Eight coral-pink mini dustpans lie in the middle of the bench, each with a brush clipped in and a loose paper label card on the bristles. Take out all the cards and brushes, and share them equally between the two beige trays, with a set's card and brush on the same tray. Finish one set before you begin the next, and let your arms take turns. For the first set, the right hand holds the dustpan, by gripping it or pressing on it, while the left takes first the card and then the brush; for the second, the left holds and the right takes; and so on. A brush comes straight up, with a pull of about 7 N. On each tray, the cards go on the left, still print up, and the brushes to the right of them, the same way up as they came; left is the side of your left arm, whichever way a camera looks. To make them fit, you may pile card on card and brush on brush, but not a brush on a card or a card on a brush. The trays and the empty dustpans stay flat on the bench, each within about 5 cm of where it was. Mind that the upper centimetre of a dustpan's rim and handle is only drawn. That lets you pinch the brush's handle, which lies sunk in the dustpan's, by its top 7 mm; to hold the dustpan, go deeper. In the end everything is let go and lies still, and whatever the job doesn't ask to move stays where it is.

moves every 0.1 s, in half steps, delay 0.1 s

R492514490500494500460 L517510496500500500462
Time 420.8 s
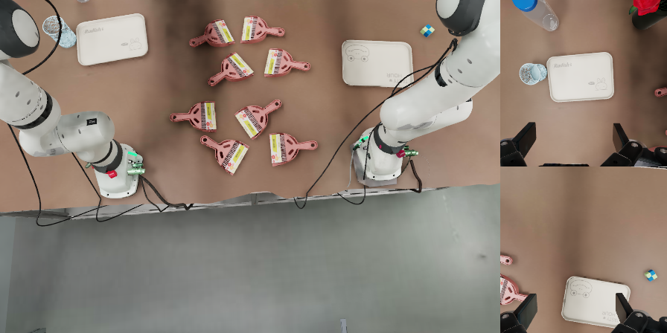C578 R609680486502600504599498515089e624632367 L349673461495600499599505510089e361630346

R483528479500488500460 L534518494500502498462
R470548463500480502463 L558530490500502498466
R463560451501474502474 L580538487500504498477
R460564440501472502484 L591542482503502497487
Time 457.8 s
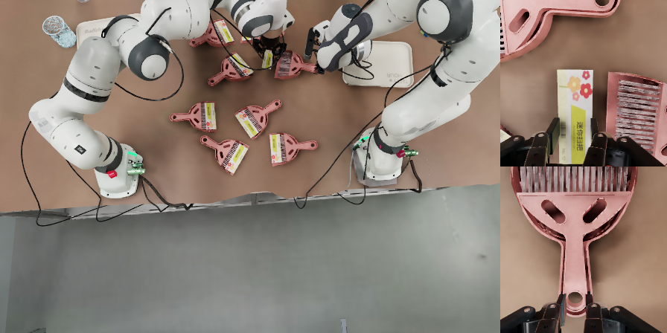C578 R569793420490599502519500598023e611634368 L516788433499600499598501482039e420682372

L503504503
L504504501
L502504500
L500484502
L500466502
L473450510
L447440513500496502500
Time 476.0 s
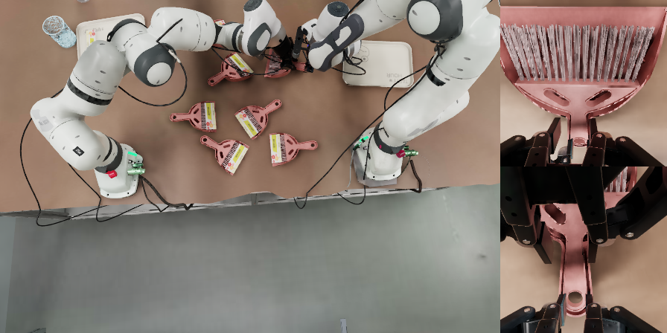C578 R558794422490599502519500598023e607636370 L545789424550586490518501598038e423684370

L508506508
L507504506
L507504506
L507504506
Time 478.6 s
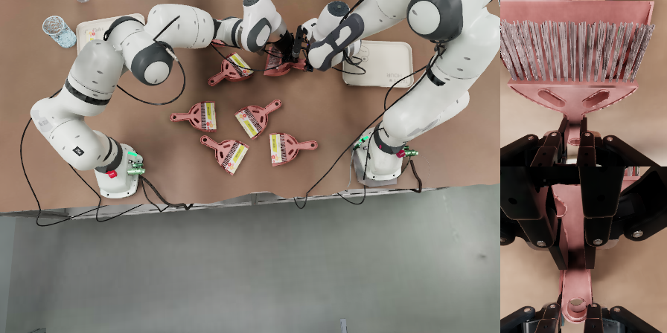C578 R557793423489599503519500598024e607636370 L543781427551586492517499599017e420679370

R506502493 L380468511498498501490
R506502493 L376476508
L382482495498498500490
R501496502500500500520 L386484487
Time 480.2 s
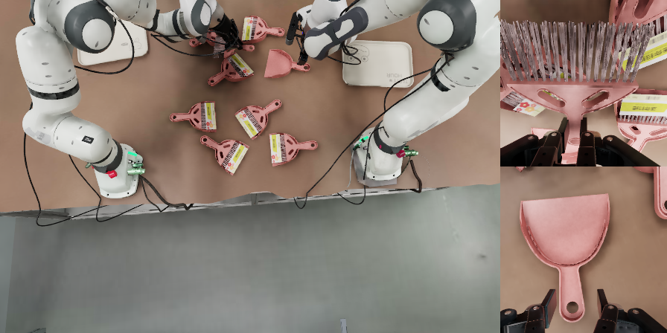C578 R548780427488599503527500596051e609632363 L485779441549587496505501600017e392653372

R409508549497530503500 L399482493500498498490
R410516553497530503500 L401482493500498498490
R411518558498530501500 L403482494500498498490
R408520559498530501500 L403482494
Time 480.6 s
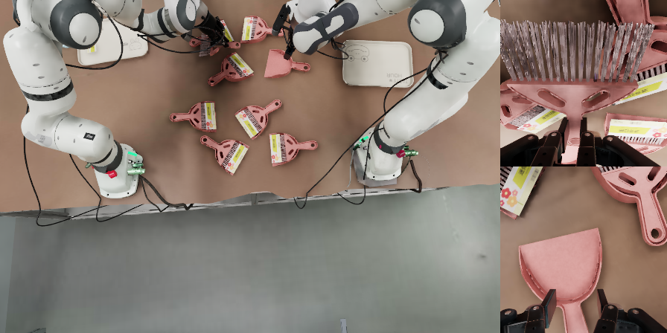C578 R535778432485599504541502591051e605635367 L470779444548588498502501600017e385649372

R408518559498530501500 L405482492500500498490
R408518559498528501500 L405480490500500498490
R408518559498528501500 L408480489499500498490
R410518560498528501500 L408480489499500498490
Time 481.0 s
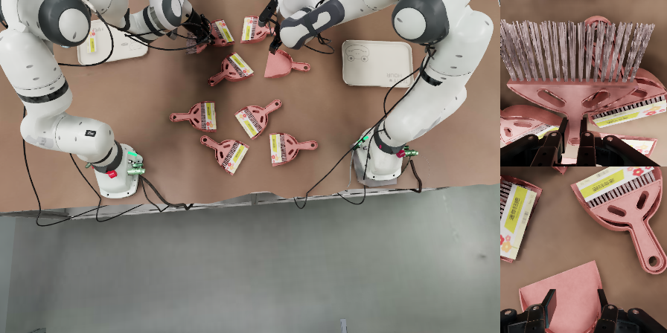C578 R522778438484599505553505585051e598640372 L455779448547588501498500600017e380646370

R408518561498530501500 L408480489497500495490
R408518561498530501500 L406480488497500495490
R408518561498530501500 L406480488497500495490
R408520561498530501500 L407480491497500495490
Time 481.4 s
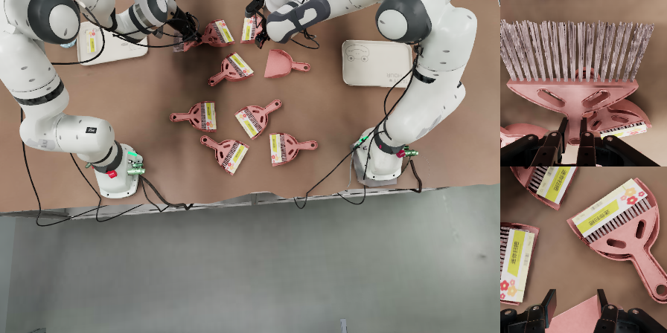C578 R507778445482598505565508575051e591646377 L438779451547588503495500600017e374644369

R407520563498530501500 L409480491497500495490
R407520563498530501500 L411480492499500496490
R407522563498530501500 L411480492499500496490
R406522563498530501500 L413480492
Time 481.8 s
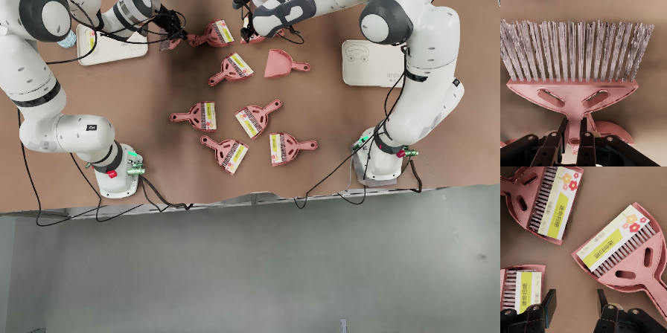C578 R496778451480598506574511567051e585652380 L425779453546589504492500600017e370643368

R406522563498530501500 L413480492497500495490
R404522562500530502500 L415480495
R404524562500530502500 L415480495499500496490
R404526562497528503500 L415482495499500496490
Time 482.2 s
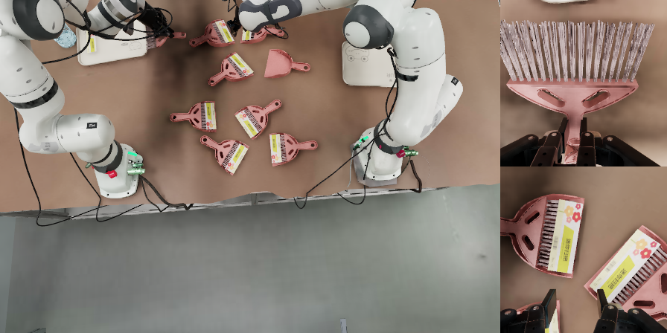C578 R482778458479598508583513554051e577663383 L409779456546589505488500599017e365642367

R404526562497528503500 L417482495
R420528554497524503500 L417482495500500494490
R437528544500520502500 L416482497
R459528531500514502500 L417480501500502494490
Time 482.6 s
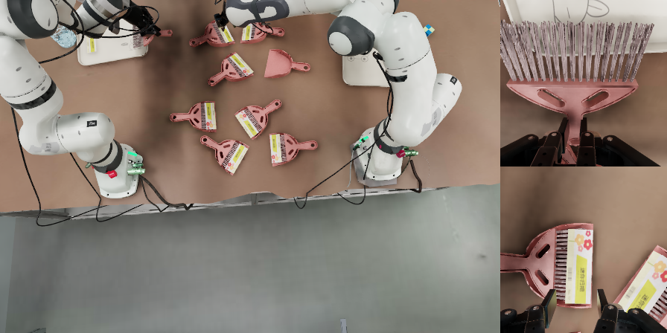C578 R472778463479597508588515546051e572672385 L396779458545589507485500599017e362641367

R476524523500508500500 L418480504500502494490
R488518515 L419480508499502496490
R493514513 L419482508499502496490
R496514509 L421484511
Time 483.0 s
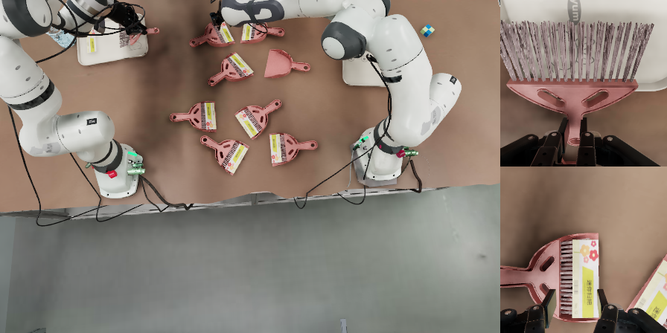C578 R468780465478597509589516543051e570678386 L381779460545589508482500598017e358641366

R498514508 L420486513500502494490
R499514506 L420490515500502494490
R497512503 L419496517500502494490
R498506501 L428518515500504494490
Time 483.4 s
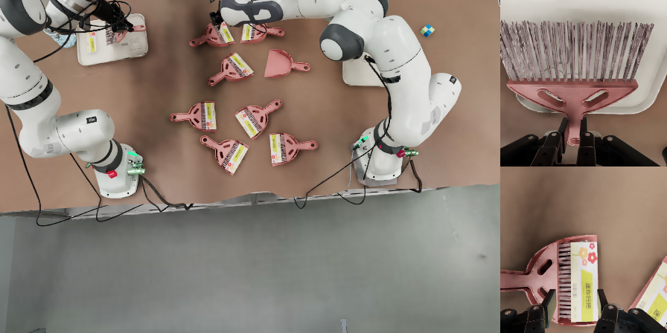C578 R468781466479597509590515542051e569680387 L367777462544589510478500598017e354642366

L436538515500504494490
L464560511500506494490
L488574507500508494490
L504562507500508494490
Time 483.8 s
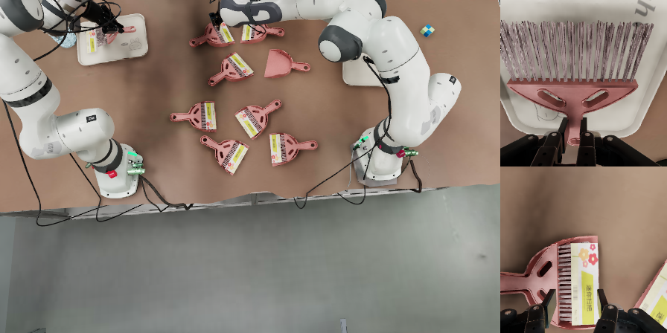C578 R467782467479597509590515541051e568681387 L356783463544589510477500597017e350645369

L510544511501506494490
L509522515503504495490
L508506517505504495490
L509498515505504495531
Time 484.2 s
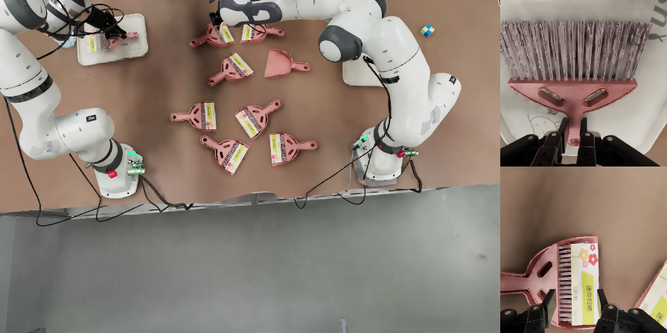C578 R467782467479597509590515541051e568681387 L356790463545589508478502598017e348649374

L510498511505504495531
L510486509505504495530
L510476509505504495520
L511446507505504495510
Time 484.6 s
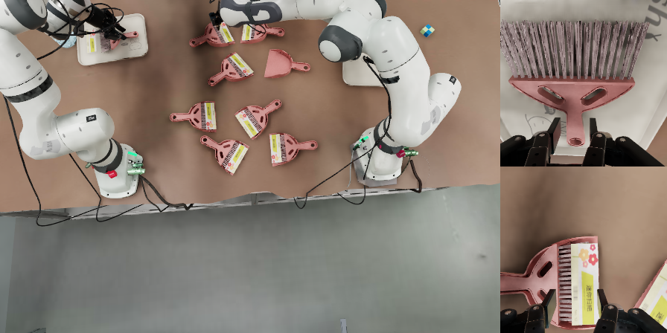C578 R467782467479597509590515541051e568681387 L355789464545589508479502598042e348649374

L512426503503502495500
L513412499501502494500
L513426491500502494500
L512432486
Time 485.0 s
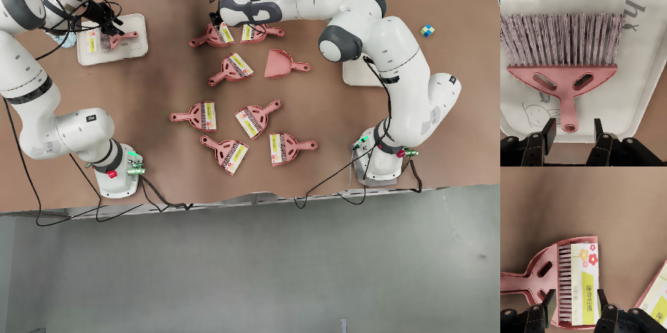C578 R467782467479597509590515541051e568681387 L356781467545589511479498598048e349647371

L509444480
L508450477495502497500
L506454475495502497500
L506458475
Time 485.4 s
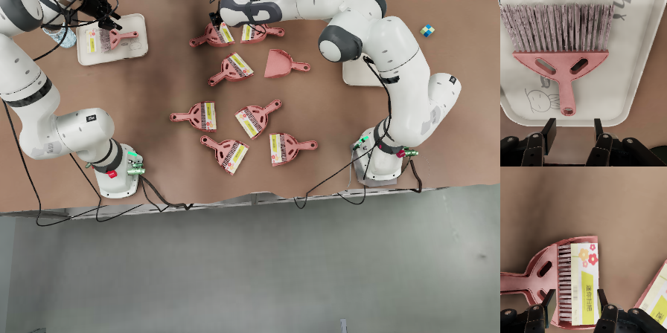C578 R467782467479597509590515541051e568681387 L356776468546588512479498598048e350644369

L506460475
L506464475
L506466475
L506466475
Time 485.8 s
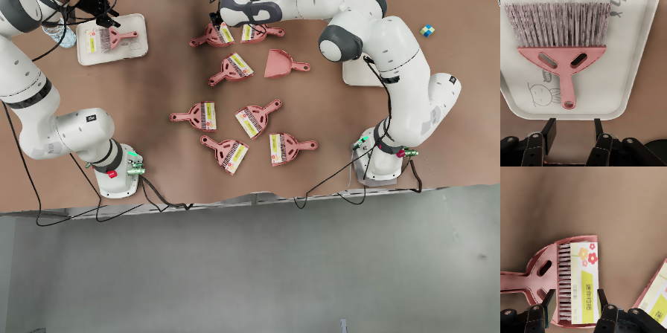C578 R468782466479597509590515541051e569680387 L356773468546588512479498598048e350643367

L506470475
L506474475
L506480475
L507482473
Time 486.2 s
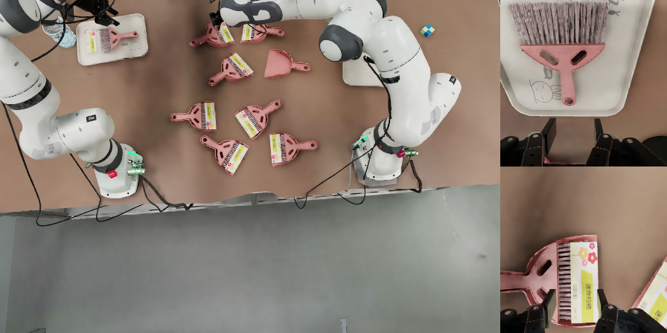C578 R468781466479597509590515541051e569680387 L356770468546588512479498598048e351642366

L507484473
L506486477
L504490484
L502494490
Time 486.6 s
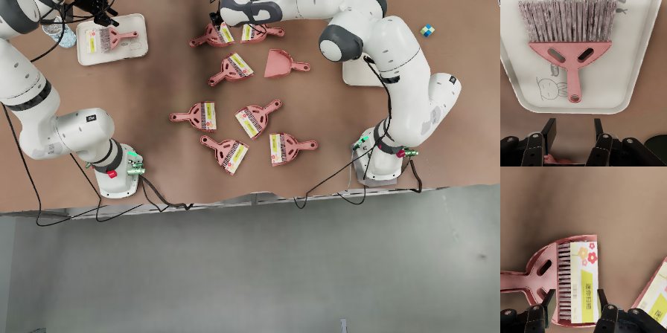C578 R468781466479597509590515541051e569680387 L356769465547588510480500598048e351641365

L501498496
hold
hold
L499504504
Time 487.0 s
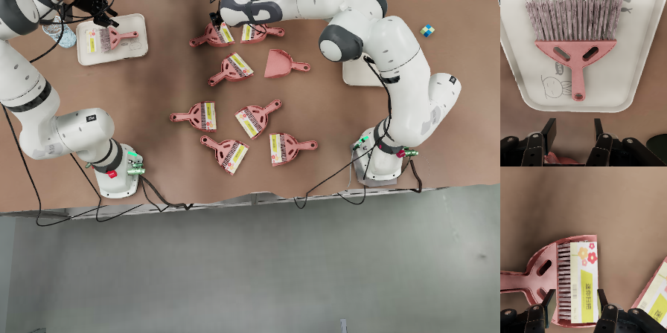C578 R468781466479597509590515541051e569680387 L357768464547588509480501598048e352640364

L499502504
L499502504
L499502504
L499502504
L499502504
L499502504
L505504503e503502503
L519508505497498503500e509502506
L542514505492498506500e520504509
L569522505489496512500e533504515
L596528506485494517500e547506518
L616534507486490521500e559508519
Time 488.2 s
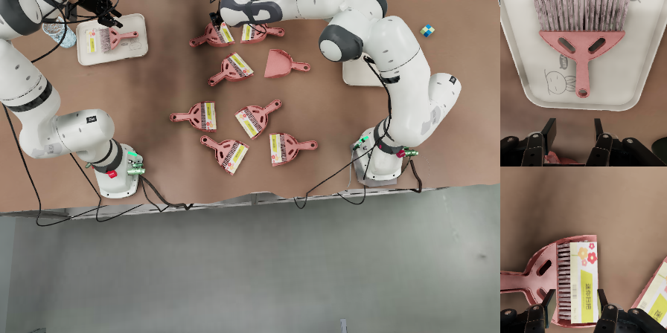C578 R468781466479597509590515541051e569680387 L363769463545589505479505598048e354640364

L629540506487488526500e569508520
L640542503491486527500e577508515
L646540496493486529500e579510512
L649538491497486528500e583508507
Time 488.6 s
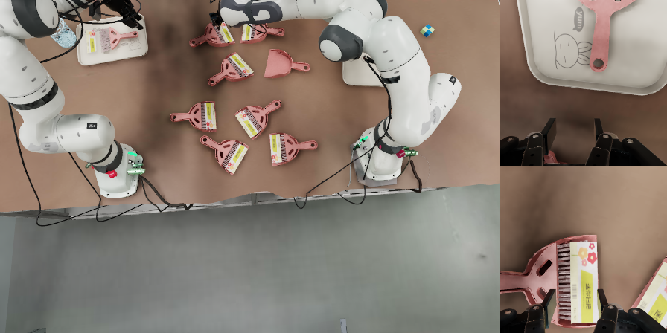C578 R468781466479597509590515541051e569680387 L383773463535594499474511596048e364641366

L650534487499486527500e584508501
L647530482504484524500e582508496
L642528478507486522500e579508491
L632524476510486519500e573508488
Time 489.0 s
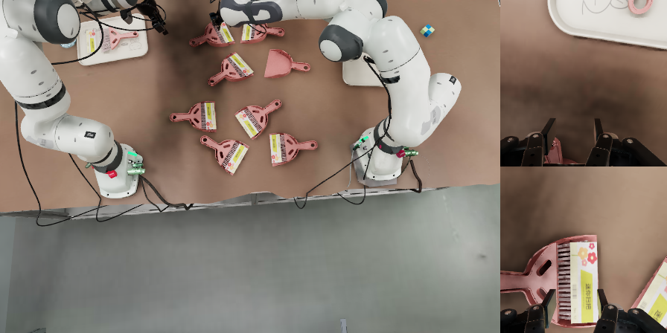C578 R468781466479597509590515542051e569680387 L408777459522597498467510594048e375642366

L618520476511488515500e566508486
L599518478512490511500e555506485
L574514484510492509500e542506488
L546512491509494506500e529504493
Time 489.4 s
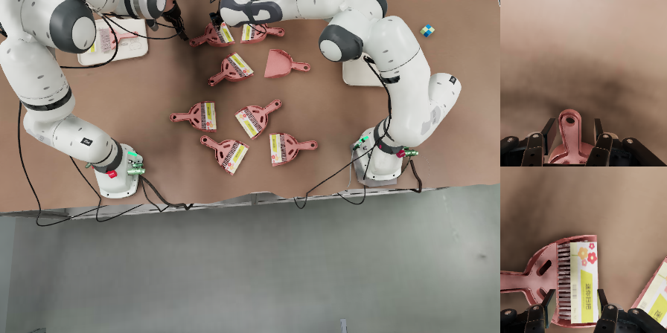C578 R468781466479597509590515542051e569680387 L427778454515599501462505593048e384643364

L520510501507494504500e517504496
L504508507508496502500
L498508510506496501500
L498508510506498501500
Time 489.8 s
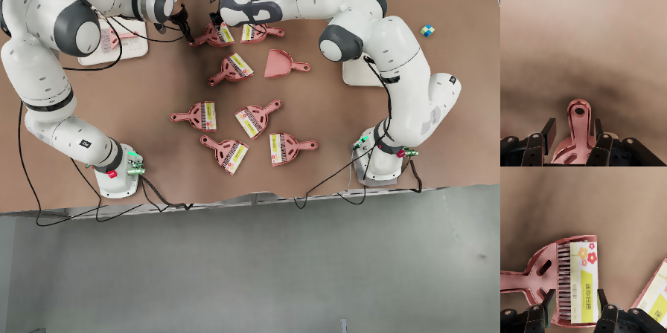C578 R468781466479597509590515542051e569680387 L432779453513599503460503592048e387643363

L500508506506498501500
L503508505
L503508503
L503506503
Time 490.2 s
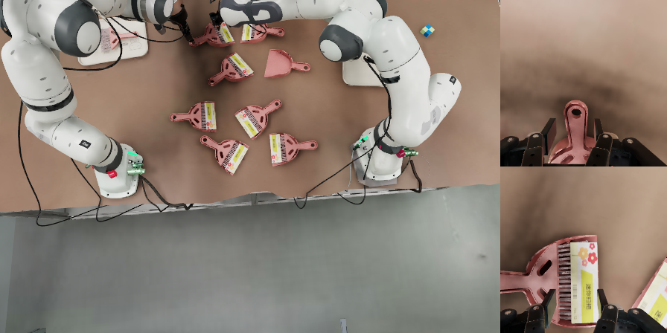C578 R468781466479597509590515542051e569680387 L432779453513599505460501592048e387643363

L501504502
hold
hold
hold
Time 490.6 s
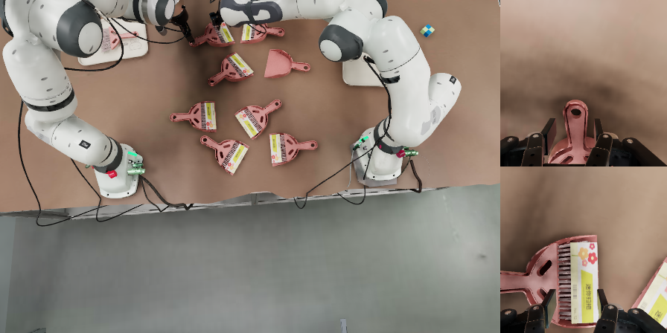C578 R468781466479597509590515542051e569680387 L432780453513599506460500591048e388643363

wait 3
R501518502 L502514499
R503534503500498500500 L503530497500496500500
R505546503500496500500 L503546495
R505550503 L505554495500494500500
R503544505 L507550496
R501530504500498502500 L507536498
